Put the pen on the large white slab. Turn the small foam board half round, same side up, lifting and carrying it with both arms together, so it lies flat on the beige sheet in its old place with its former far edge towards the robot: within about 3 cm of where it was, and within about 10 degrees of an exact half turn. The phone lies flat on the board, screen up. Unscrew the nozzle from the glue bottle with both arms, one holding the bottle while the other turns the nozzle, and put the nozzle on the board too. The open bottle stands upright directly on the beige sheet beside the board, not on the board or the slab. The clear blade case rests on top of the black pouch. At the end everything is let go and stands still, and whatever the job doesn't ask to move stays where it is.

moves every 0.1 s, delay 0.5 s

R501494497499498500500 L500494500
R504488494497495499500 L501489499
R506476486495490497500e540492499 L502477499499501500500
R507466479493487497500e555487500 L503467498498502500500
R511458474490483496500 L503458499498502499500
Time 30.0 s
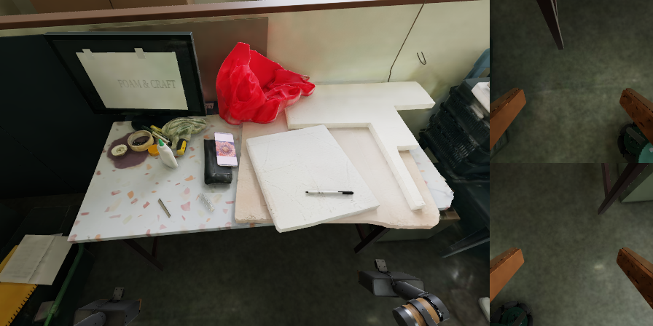C552 R602721296500590544600502498072e609638189 L395727276500592540600501499072e388634174 E500551

R512452471489480496500 L503453499498502499500
R507450475491480495500e559476517 L503451500499502500500
R503449480493481494500e555474526 L503451500499502499500
R493448489496481494500 L505451501498503499500
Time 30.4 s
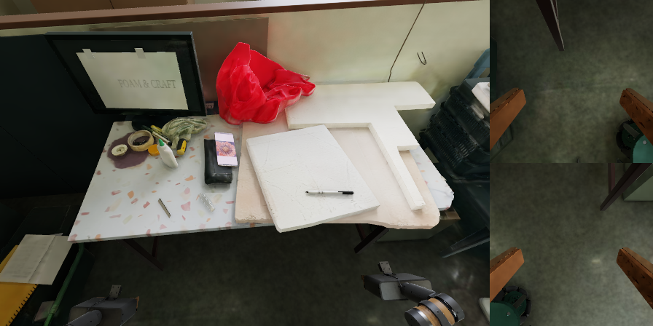C552 R606710287496593538600501507072e622631184 L399715275500592539600501496072e389629172 E500551

R484448496499482494500 L506452502497504500500
R473447502501483494500e508496549 L510452505496506500500
R468446507502483494500e499498561 L512452507495507501500
R467447509503482495500 L515452510495508501500
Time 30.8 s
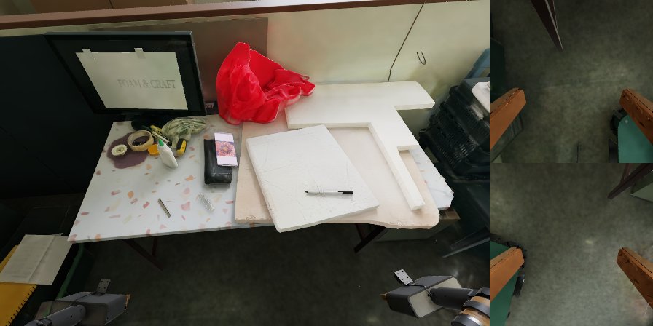C552 R603694277492598520593500537072e641628193 L396699276502593536600501493072e383633174 E500551

R464448510503483495500 L517452512495509500500
R458456507503485498500e472497565 L517457513495512500494
R452464505504486501500e473492560 L517462514496514501494
R448476503503487504500 L517470515497518502491
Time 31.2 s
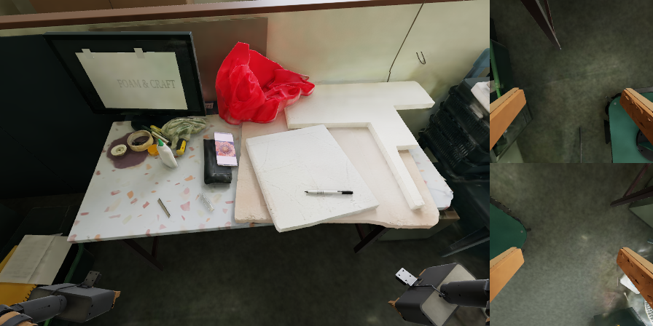C552 R594671273496599514579495561072e647624210 L399678275503596529599501485072e380636184 E500551

R440485500502489508500 L518478515498522501493
R438490498502490508490 L517483514499525501500
R438492497502490508490e467498522 L516488514499527501500
R437492496502490509500e469496520 L516489514499527501493
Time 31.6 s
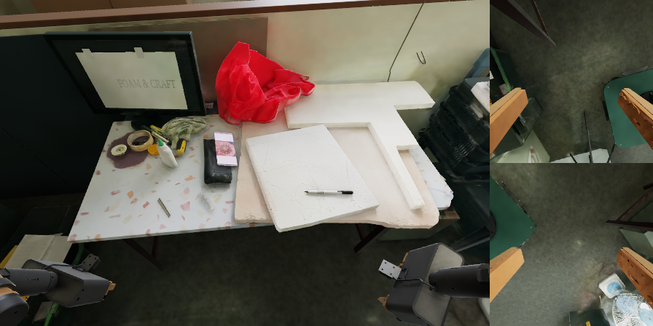C552 R576651275496599515561490578072e636625236 L405659278505598518595501468068e381640210 E500551

R438493498502490509500 L516489514499526502493
R438493497501491508500 L516489513499526502491
R438493496502491508500 L516489514499527501493
R445493497502491508500 L514490512499524501500
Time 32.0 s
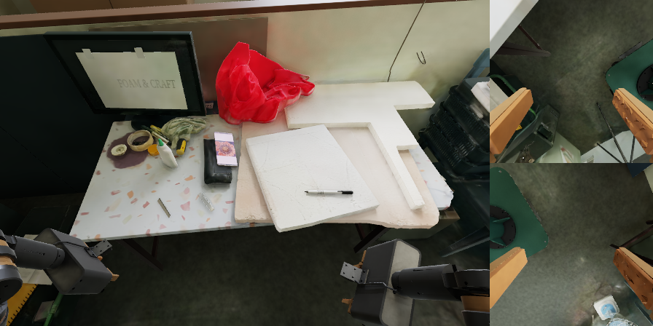C552 R550645273482597516547495588065e620626248 L413650284508599512577501436061e382637231 E500551

R453494498501493507500 L513491511500520501500
R468497500501496504500 L509494508500514501500
R481498501501497502500e493493510 L506496505499508500500
R492498502e500494509 L504498502500503500500
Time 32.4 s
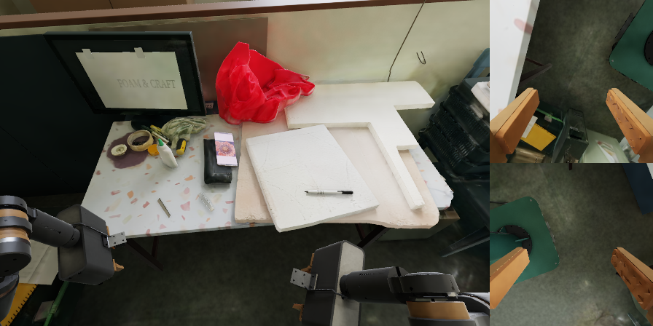C552 R522642270466593513533499594063e606625254 L420646289509599505543501409050e380632245 E500551

R501500504
R502501503
R501500503
R501500503
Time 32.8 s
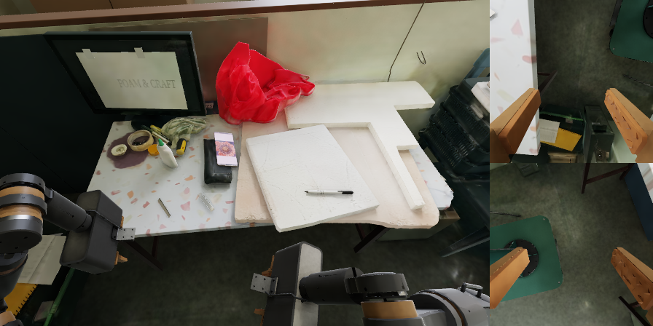C552 R504640269456589510524501597063e596624256 L424643293508600502516500401049e379627254 E500551

R502501503
R501500502
hold
hold
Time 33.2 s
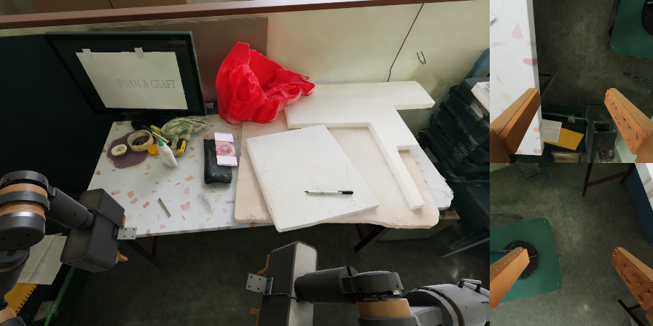C552 R503640269455589510523501597063e596623258 L424643293507600502514501401049e380626255 E500551

hold
B503497502
B507493503
B510489503
B512486503
B513485503
B514485504
B514485504
B514485504
B513485504
B513485503
B513485503
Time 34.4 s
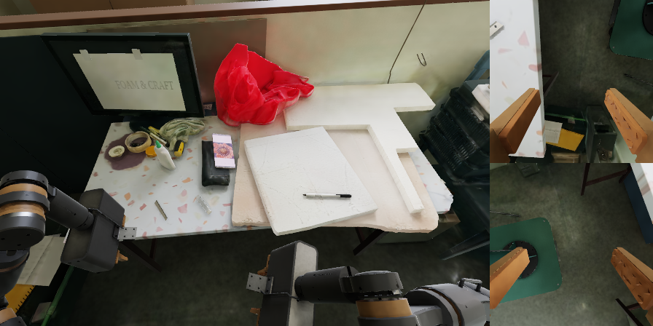C552 R503638272455589509521500598063e597621263 L425641295508600502516501401049e380625256 E500551

B514485504
B514485504
B514485504
B513485503
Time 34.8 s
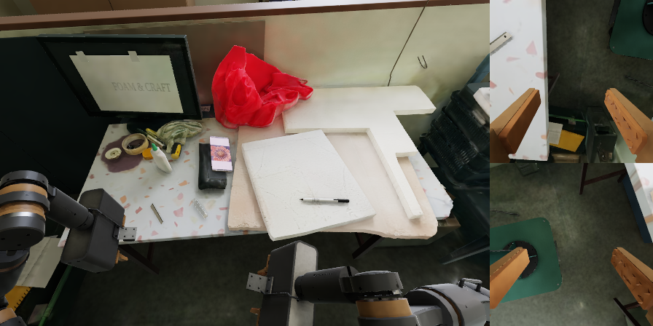C553 R506636274455589511524500597063e599620262 L428639298508600502514501401049e382623260 E500551

B513485503
B513485503
B514485504
B514485504
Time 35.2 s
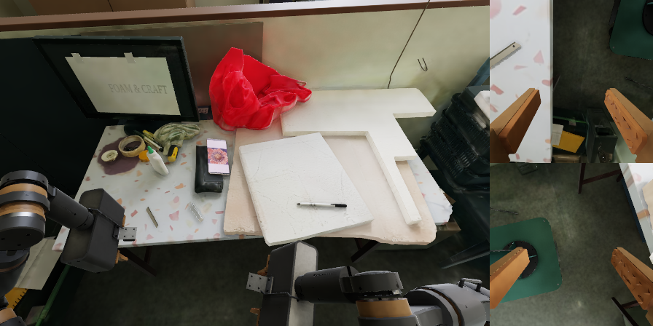C553 R503639270455589510523500597063e596622259 L425642295508600502514501401049e379625257 E500551

B514485504
B513485504
B513485504
B513485504
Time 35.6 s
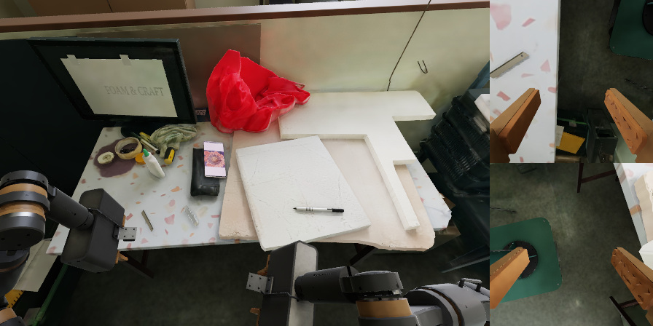C552 R503639273455589510523500597063e596622261 L425642297508600502514501401049e380625259 E500551

B513485503
B514485503
B514485503
B514485504
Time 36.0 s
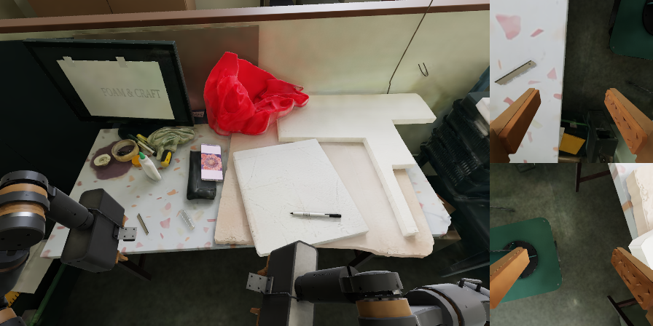C552 R501642273455589510523500597063e595625262 L423645297508600502514501401049e378629259 E500551

B514485504
B513485504
B513485503
B513485503
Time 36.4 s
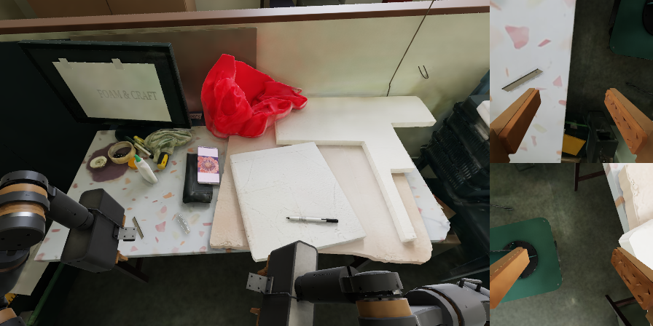C553 R504637268455589510523500597063e597621257 L426641293508600502514501401049e380624254 E500551

B513485504
B514485504
B514485504
B514485504
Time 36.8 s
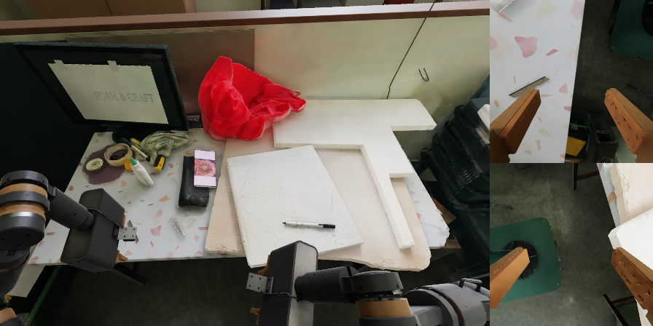C553 R506639272455589510523500597063e599622260 L428642296508600502514501401049e382626258 E500551

B513485503
B513485503
B513485504
B513485504
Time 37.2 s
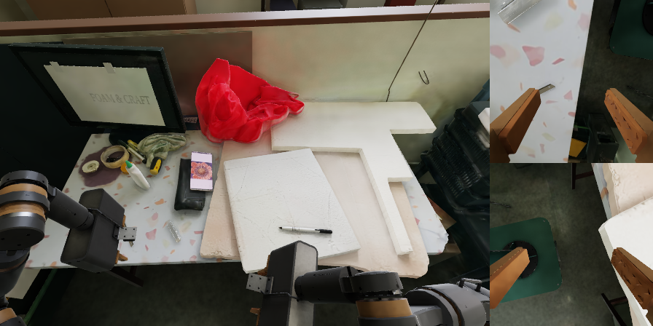C552 R502640271455589511524500597063e595624260 L424644296508600502514501401049e378627258 E500551

B514485504
B514485504
B514485504
B514485503
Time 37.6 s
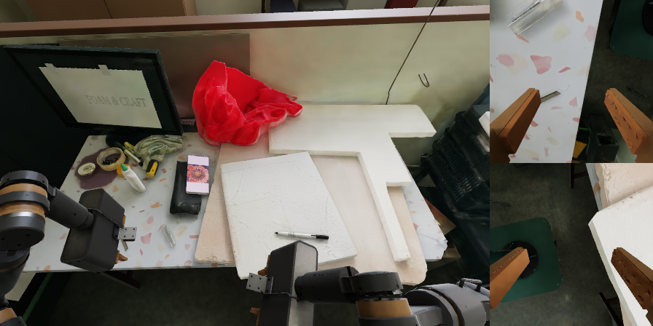C552 R502639270455589510523500597063e595622259 L424642295508600502514501401049e379625257 E500551

B513485503
B513485503
B513485504
B513485504
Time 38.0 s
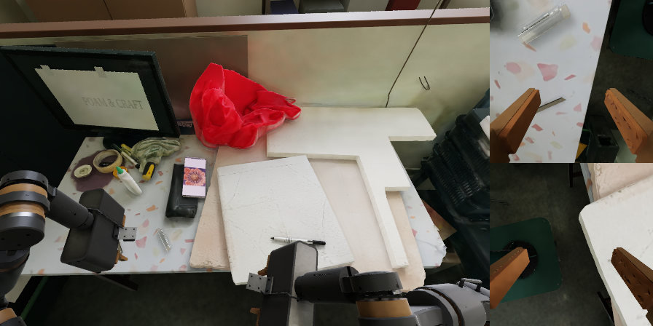C553 R502639272455589510524500597063e596623260 L424643296508600502514501401049e379626259 E500551

B513485504
B514485504
B514485503
B514485503
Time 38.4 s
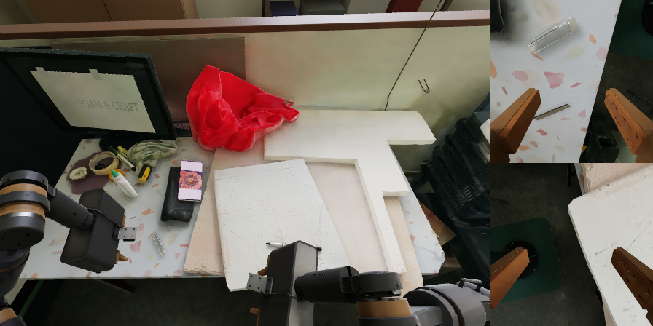C553 R504639266455589510523500597063e597622255 L426642290508600502514501401049e381625252 E500551

B513485504
B513485504
B513485504
B513485503
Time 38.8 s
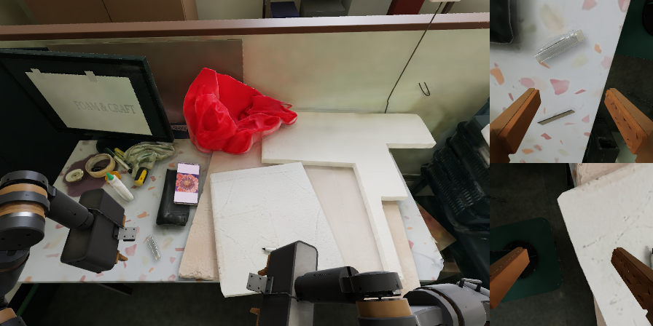C552 R504637271455589510523500597063e598621260 L426640296508600502514501401049e381624257 E500551

B514485503
B514485504
B514485504
B513485504
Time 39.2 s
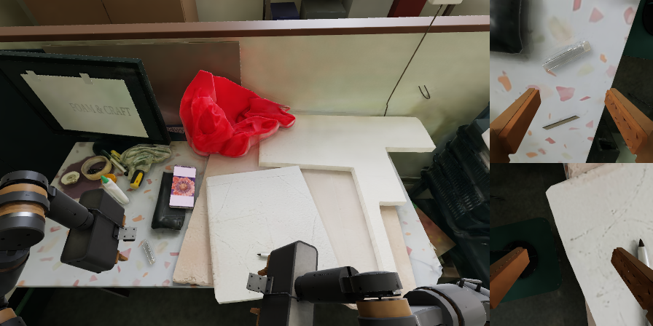C553 R502642268455589510523500597063e595626257 L424646292508600502514501401049e378629254 E500551

B513485504
B513485504
B513485503
B514485503
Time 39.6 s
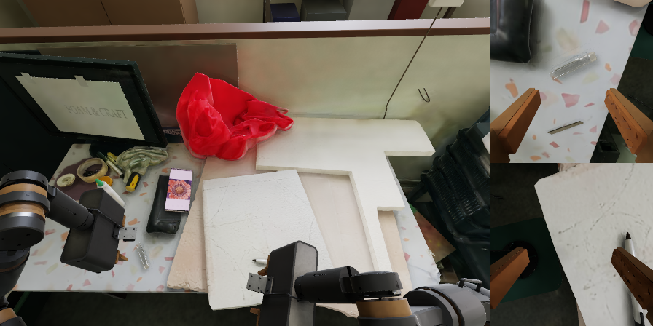C552 R502638273455589511524500597063e595621261 L424641298508600502513501401049e378624260 E500551

B514485503
B514485504
B513485504
B513485504
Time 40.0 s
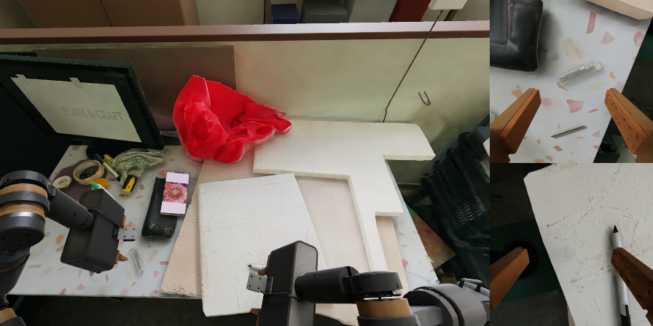C553 R504639271455589511524500597063e597623259 L426642295508600502514501401049e381626257 E500551

B513485504
B513485504
B513484503
B513484503
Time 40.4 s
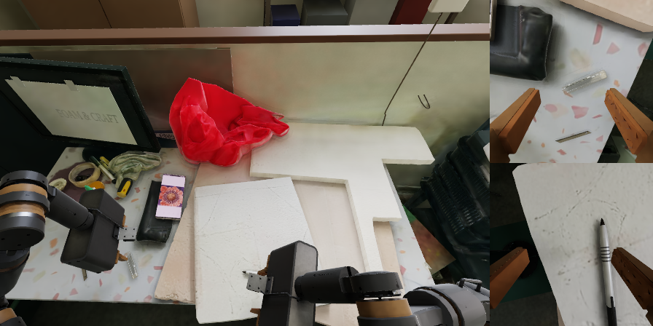C552 R504638272455589510524500597063e597621260 L426641296508600502514501401049e381624258 E500551

B514484503
B514485504
B514485504
B513485504
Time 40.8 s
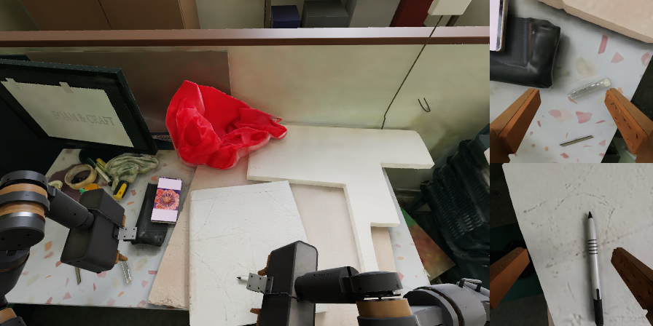C553 R502638271455589511524500597063e595622258 L425642296508600502513501401049e379625259 E500551

B513485504
B510489503
B507492501
B504496500
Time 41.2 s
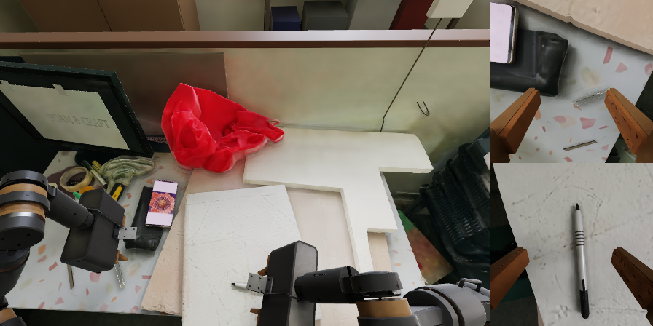C552 R503637272455589510523500597063e597620261 L425640297508600502514501401049e380624259 E500551

hold
hold
hold
R500503499500499499465
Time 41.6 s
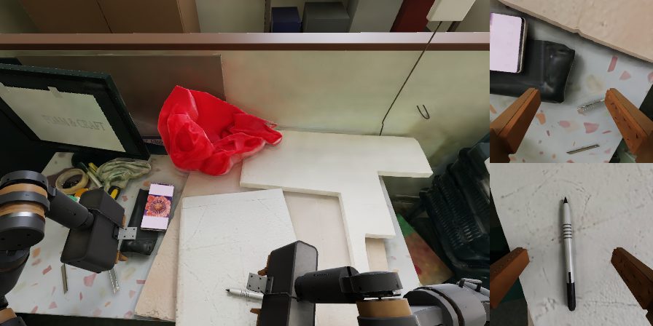C552 R503637272455589510522500598063e596620262 L425640295508600502515501401049e380624257 E500551

R501507498499497498465
R502512498499496497475
R502515498499496497486
R501514498499497498495
R501512499e508496505
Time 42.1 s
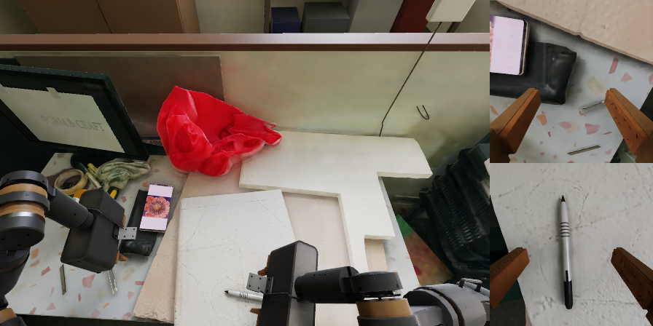C552 R503637272455589510522500598059e596620262 L424640295508600502515501401049e380624256 E500551

R501508499e508495507
R502505501
R500503500
hold
